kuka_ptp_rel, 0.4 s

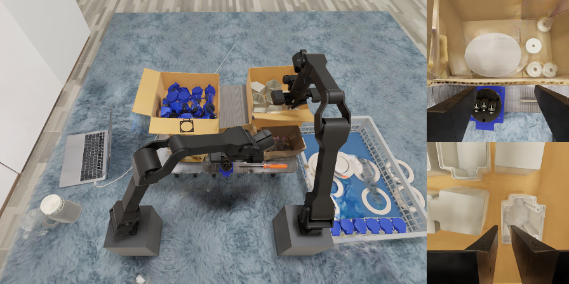R joints 0 128 119 -76 0 -5, 454 -306 93, 9 1 -100, 9 -100 0, 13. L joints -67 120 95 -57 -24 -65, 237 -60 63, 43 3 -90, 2 -100 -3, 64. Camera -197 15 822, 55 0 -84, 0 -100 0

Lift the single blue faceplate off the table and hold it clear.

R: PTP_REL {A1 -0.01, A2 0.00, A3 -0.06, A4 0.00, A5 0.00, A6 0.00}
R: GRIP(13.6)
L: PTP_REL {A1 1.38, A2 -0.03, A3 1.40, A4 -2.14, A5 3.03, A6 1.35}
L: GRIP(64.1)
